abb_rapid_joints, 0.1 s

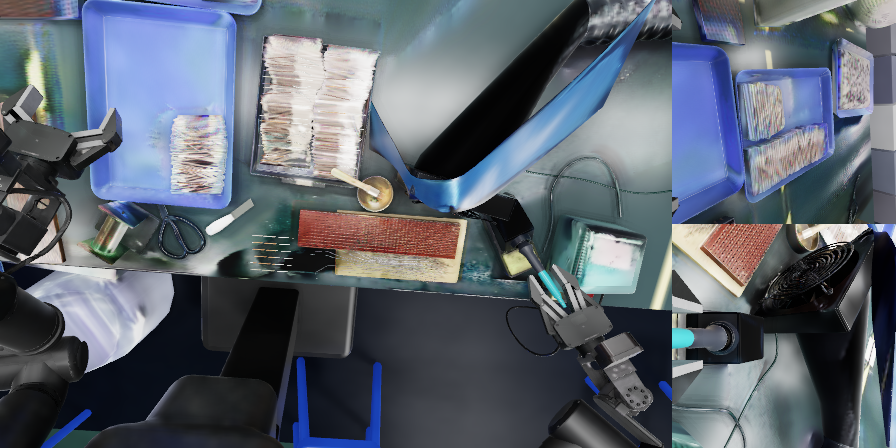R joints 48 -31 -53 -99 -18 7 69, 200 -555 122, 64 40 -66, 53 -85 0, 36. L joints -1 14 4 -141 28 83 8, 457 209 192, 79 -17 -59, -20 -98 2, 107. Camera 447 -154 797, -25 -2 -97, 7 -100 1
T_ROB_R: MoveAbsJ [48.5,-30.7,-53.2,-98.5,-18.5,6.7,69.0], vmax, fine, tool0;
T_ROB_R: g_MoveTo 36.2;
T_ROB_L: MoveAbsJ [-0.9,14.4,4.2,-141.4,28.3,82.8,7.8], vmax, fine, tool0;
T_ROB_L: g_MoveTo 106.6;

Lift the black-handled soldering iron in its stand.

T_ROB_R: MoveAbsJ [48.0,-30.8,-52.5,-98.3,-18.1,6.5,68.6], vmax, fine, tool0;
T_ROB_R: g_MoveTo 35.7;
